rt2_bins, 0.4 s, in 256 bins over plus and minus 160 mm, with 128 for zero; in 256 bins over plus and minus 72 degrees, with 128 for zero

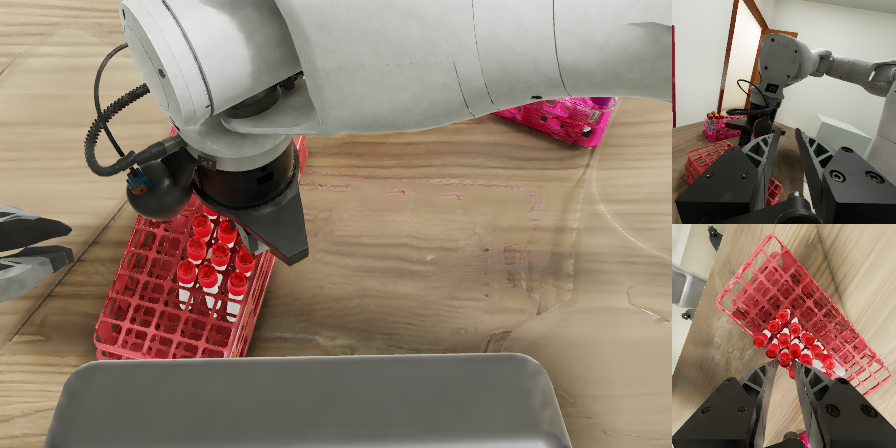R 370 47 86, -1 0 -100, 87 49 0, 21. L 291 155 243, 22 -98 0, -93 -21 30, 25. Camera 6 -4 842, 44 -2 -90, -1 -100 1

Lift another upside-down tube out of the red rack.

0 129 128 143 128 128 128 195 128 128 128 128 128 128 175
